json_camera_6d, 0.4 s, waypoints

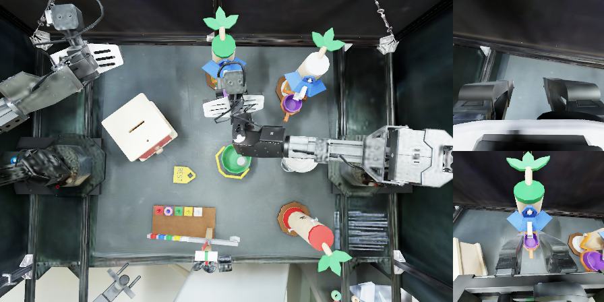R 1 -189 685, -14 -80 58, 99 -14 5, 24. L -330 -258 653, -14 -58 80, 98 -17 5, 34. Camera 852, 3 -6 -100
{"right": {"position": [0.001, -0.189, 0.685], "rotation": [-0.040, -0.578, -0.815, 0.989, -0.137, 0.048], "gripper": 0.024}, "left": {"position": [-0.330, -0.258, 0.653], "rotation": [-0.110, -0.793, -0.599, 0.984, -0.174, 0.050], "gripper": 0.034}}

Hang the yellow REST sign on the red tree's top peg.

{"right": {"position": [0.000, -0.183, 0.677], "rotation": [-0.037, -0.578, -0.815, 0.988, -0.143, 0.057], "gripper": 0.026}, "left": {"position": [-0.330, -0.258, 0.654], "rotation": [-0.111, -0.793, -0.599, 0.983, -0.176, 0.051], "gripper": 0.034}}
